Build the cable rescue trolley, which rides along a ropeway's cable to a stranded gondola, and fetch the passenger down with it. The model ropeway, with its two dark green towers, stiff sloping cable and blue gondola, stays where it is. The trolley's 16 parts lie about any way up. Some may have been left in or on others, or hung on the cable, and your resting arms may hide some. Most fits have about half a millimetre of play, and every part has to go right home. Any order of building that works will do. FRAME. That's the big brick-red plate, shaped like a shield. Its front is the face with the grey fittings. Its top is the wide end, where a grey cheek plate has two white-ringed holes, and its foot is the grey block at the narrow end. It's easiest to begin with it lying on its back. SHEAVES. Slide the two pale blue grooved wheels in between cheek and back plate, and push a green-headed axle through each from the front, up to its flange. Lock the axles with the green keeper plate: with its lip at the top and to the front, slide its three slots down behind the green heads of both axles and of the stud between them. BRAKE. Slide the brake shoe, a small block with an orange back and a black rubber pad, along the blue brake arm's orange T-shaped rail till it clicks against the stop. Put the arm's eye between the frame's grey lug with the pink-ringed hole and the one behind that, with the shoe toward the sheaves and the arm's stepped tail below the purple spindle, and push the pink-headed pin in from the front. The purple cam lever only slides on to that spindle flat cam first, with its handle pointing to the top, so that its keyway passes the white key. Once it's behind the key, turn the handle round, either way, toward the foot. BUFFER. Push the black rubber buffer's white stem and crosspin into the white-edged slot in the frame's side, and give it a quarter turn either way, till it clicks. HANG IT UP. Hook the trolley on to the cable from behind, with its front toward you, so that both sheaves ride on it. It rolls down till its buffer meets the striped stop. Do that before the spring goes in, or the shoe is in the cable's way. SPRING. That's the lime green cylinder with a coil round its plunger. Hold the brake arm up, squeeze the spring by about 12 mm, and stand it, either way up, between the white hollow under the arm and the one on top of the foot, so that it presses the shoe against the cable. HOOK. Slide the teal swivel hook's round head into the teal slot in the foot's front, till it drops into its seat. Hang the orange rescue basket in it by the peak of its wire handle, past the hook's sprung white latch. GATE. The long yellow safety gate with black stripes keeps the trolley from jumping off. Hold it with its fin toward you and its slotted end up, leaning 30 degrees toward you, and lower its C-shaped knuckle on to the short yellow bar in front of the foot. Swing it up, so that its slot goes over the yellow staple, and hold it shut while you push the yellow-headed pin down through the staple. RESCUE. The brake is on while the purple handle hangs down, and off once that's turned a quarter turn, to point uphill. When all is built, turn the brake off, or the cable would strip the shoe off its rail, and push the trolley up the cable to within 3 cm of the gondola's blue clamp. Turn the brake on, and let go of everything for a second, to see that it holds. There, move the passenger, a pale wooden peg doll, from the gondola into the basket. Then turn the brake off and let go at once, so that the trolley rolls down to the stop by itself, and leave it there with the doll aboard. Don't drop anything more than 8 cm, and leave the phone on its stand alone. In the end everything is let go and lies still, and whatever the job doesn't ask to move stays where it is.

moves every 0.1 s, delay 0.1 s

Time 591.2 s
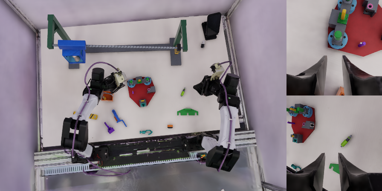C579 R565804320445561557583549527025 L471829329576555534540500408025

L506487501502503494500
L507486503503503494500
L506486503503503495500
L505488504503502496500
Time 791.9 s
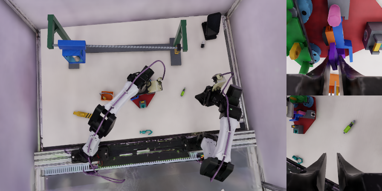C579 R566804307446561557583549526019 L488837318512599502512501401012

L503498485499534499500
L503497485499533499500
L502498485499533499500
L501498485499533499500
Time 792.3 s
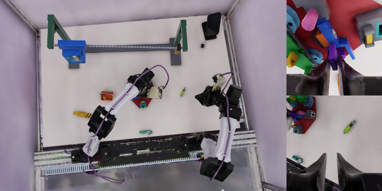C579 R566804307446561557583549526019 L488838316512599499480501402012

L501498485498534499500
L500498485498534500500
L499498485498534500500
L498498485499534500500
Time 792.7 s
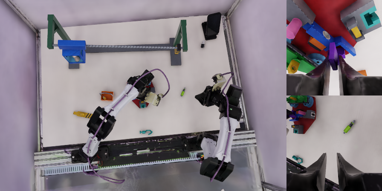C579 R566804307446561557583549526019 L488838315511599495457500410012

L497498485499534500500
L496498486498533500500
L495498486498533501500
L493498486498533501500
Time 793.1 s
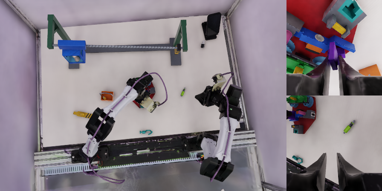C579 R566804307446561557583549526019 L487838313509599493433501426012

L492498486498533501500
L491498487498533501500
L492498487498525501500
L492498488498517501500
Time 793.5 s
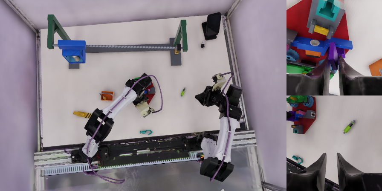C579 R566804307446561557583549526019 L486838312506599490414500448012

L492497488498509501500
L492497488498505501500
L492497489498503501500
L493497490498502501500
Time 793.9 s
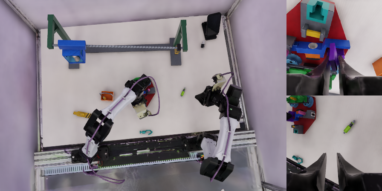C579 R566804307446561557583549526019 L486838311505599490410500457012

L494497492
L494497492
L494498492
L494498493
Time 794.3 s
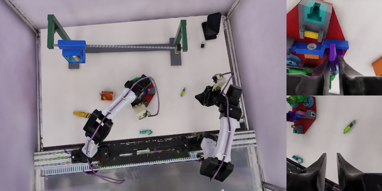C579 R566804307446561557583549526019 L485838310505599489409500458012

L495498494
L497499496
L498500497
L499501497
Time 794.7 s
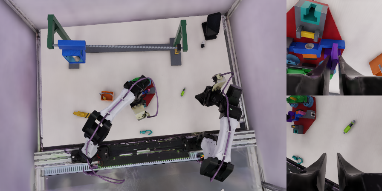C579 R566804307446561557583549526019 L485837310505599489409500459012

L499501498
L499501498498500501505
L499501498498500501505
L499501498
L501501501
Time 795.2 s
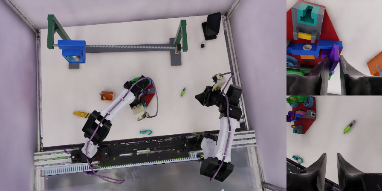C579 R566804307446561557583549526019 L484837309503599488409498459016

L502501501
L502501501
L502479501501500499500
L503456501
L503458501
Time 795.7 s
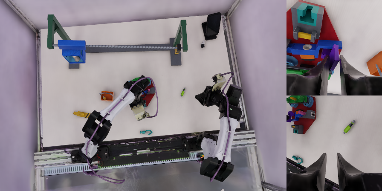C579 R566804307446561557583549526019 L484835309503599487409498459017

L502469501
L499486496
L499495496
L502496500
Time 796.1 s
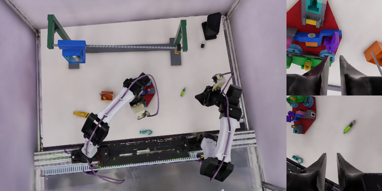C579 R566804307446561557583549526019 L484827309503599487409497459017

L504496502
L504496502
L504496502
L497494501501493496500
L491492500499485493500
L485492498498479491500
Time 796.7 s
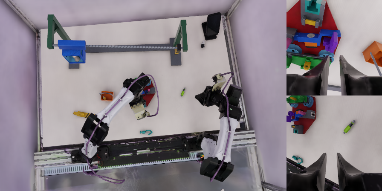C579 R566804307446561557583549526019 L483825308505599487410499456017

L481495496496474490500
L482498495495473490500
L485500495494473489500
L486500495494473489500
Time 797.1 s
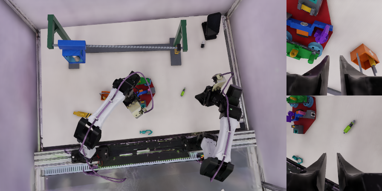C579 R566804307446561557583549526019 L476821307517598487424505436017

L486500496494473488500
L487499496494473488500
L487499496494473488500
L488499496494473488500
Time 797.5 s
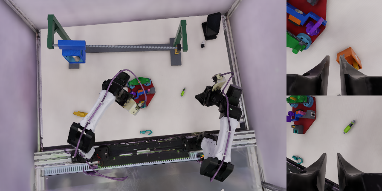C579 R566804307446561557583549526019 L470820305529595488441508420017

L488499496494473488500
L488499497494473488500
L488498498494473488500
L488499498494473488500
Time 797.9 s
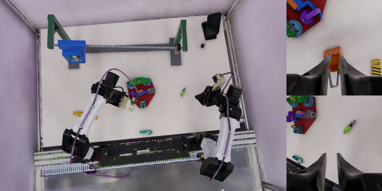C579 R566804307446561557583549526019 L464817303540591492464508407017

L488499498494473487500
L488499497494474487500
L488498498494474487500
R488505492502493497517 L489498499494475487500
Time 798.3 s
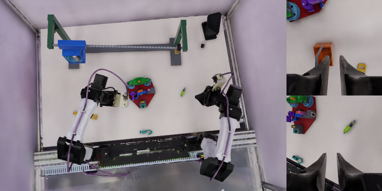C579 R566804307446561557583549526019 L458815301550587500490505401017

R476510484504487495517 L490499500494476487500
R475512483505486495512 L495501501495481490500
R473515480506484493500 L494501501495481490500
R474517481508483492500 L493500501496481489500
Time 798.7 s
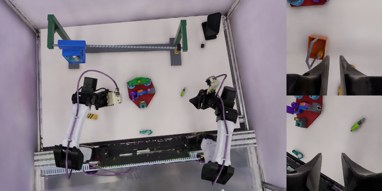C579 R559806302440561552580547537036 L453813299556582509515501401017

R478516485506485493500 L493502502496483491500
R476516483507485492500 L492500502497482490500
R476516485508485492500 L493499502496481489500
R478515487508486492500 L493502502496484490500
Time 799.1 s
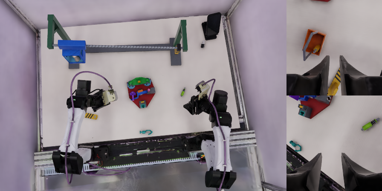C579 R550810295435561544574540554036 L449812298560578517532496405017

R477516485507486493500 L491500503496482490500
R476515486508486492500 L491500503496482490500
R479515488507488493500 L493502503497484491500
R477516487507488493500 L491500502497483490500
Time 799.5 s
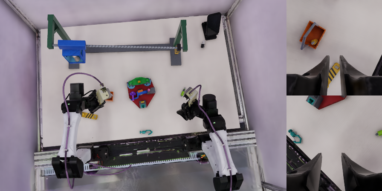C579 R542813289431562536565532569036 L446811297561576524547491412017

R477516489508489494500 L491499503497482490500
R479514491507491495500 L492500504497484491500
R476514489507489494500 L491500504497483490500
R475514490508490494500 L490500503497482489500
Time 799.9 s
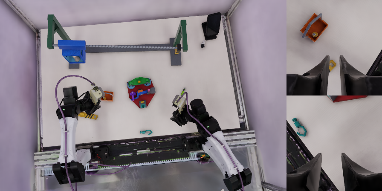C579 R535817283429565527554525581036 L442809296561572533560485421017

R477512492508491495500 L491501503497484490500
R475516490507490495500 L490500504497483490500
R474516491508490494500 L490499504497482490500
R476514493507492495500 L491501504497485491500
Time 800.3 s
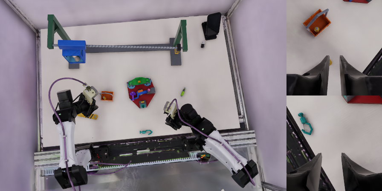C579 R527821277428567520541518589036 L438807295559569541571479433017

R473515490508490495500 L489500504497483490500
R472515491509490496500 L489499504497482490500
R475512493509491497500 L490501504497484491500
R472513490509489496500 L489500504498483490500
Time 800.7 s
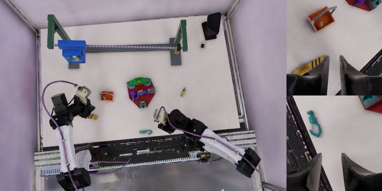C579 R519826271430571511527511596036 L434806293556567549580471448017

R472512491510489497500 L488499505498483490500
R472509492509489498500 L488501505498485491500
R472504494510489500500 L489500506498486492500
R472499498510491501500 L491501506498488492500
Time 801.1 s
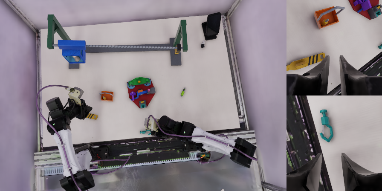C579 R513834264436577503513507599036 L430804292551565557586464464017

R471495498510491503500 L491502505498489492500
R472494499509492503500 L492502506499490493500
R477494501508494503500 L494503506500492494500
R481493502507495503500 L496504506500494495500
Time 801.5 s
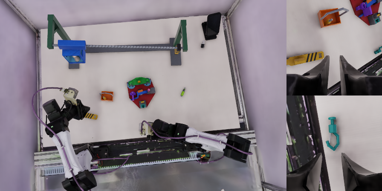C579 R508835261437578500505503600036 L428803292548564560588460474017

R484492504507497504500 L494503506500493495500
R487491505506498504500 L491502506500491495500
R489491506505499504500 L489502506500490494500
R490491506505499504500 L489502506499489494500
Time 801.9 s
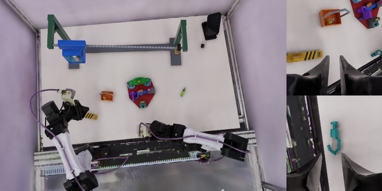C579 R506835261437578500502501600036 L427803291545564563588456481017

R490491505504500503500 L491502506500491495500
R490491506504500503500 L494503507500494496500
R491492505504500503500 L495504507501497497500
R495496503503500502500 L496505508
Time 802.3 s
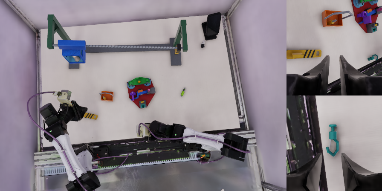C579 R505834262436577502501499600036 L425802291542563566588453489017

R498499501 L496505508
L497505508
L497505508
L497505507
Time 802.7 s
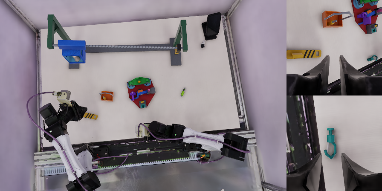C579 R504833262435576503501497600036 L425802291542562566587453489017

L497504506
L498502504
L499500502
hold
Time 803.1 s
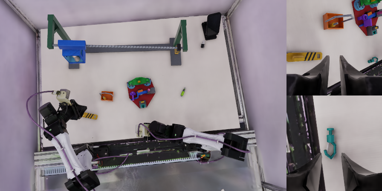C579 R504833262435576503501497600036 L424803293542561567587452489017

hold
hold
R496511500499500500494
R491518500499499501494
R489524501499499501495
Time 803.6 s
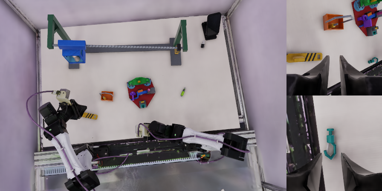C579 R503834263435576503501497600033 L424803293542561567587452489017

R491522500
R493518499
R494514499
R495513498
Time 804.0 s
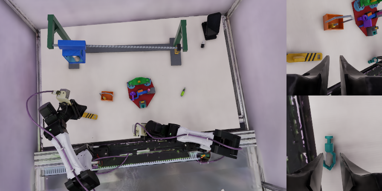C579 R499839263435576503501497600030 L424803293542561567587452489017

R498514498
R499514497
R500514498
R501514498
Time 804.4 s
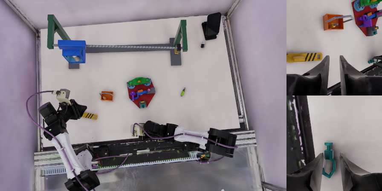C579 R497842263434575503501496600030 L424803293542561567587452489017

R502512498
R504510497
R505507497
R506507497
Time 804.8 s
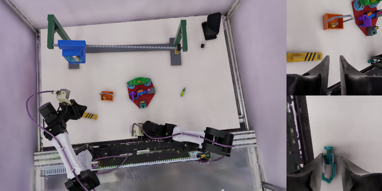C579 R495844263433575503500496600030 L424803293542561567587452489017

R507507498
R507507498
R507507498
R504504499
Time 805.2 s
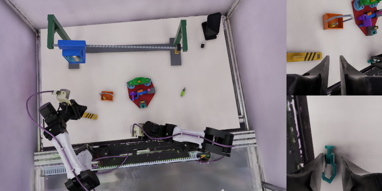C579 R497845263434575503500497600030 L424803293543561567587452489017

R502502499
hold
hold
R500500500500501500470
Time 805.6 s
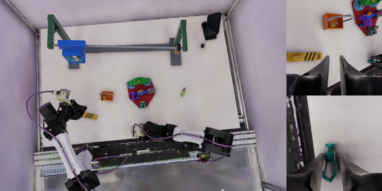C579 R497845263434575503500497600030 L424803293543561567587452489017

R500500500500501500470
R500500500500501500482
R500500500500500500484
R500500500500500500484
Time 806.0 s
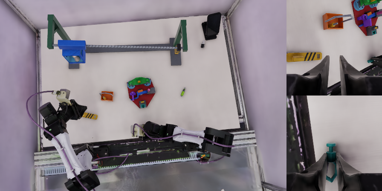C579 R497845263434575503501497600017 L424803293543561567587452489017

R500500500500500500484
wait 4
R500479501
R500458502500501500490
R500453508499508501490
R497452514499514503490
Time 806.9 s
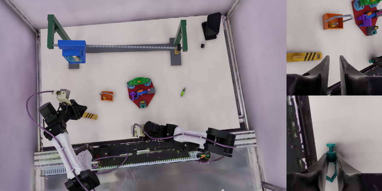C579 R498841263435576502501498600017 L424803293543561567587452489017

R501471519497521502490
R506487522496525499490
R505490525495528500490
R501486529496529502490
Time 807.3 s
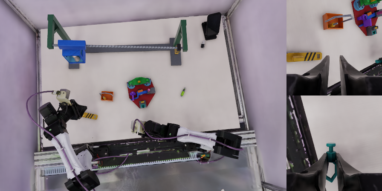C579 R498834266435575513520500598017 L424803293543561567587452489017

R498483530497530504490
R497482531497530505490
R497483530497531505490
R498485531497531504490
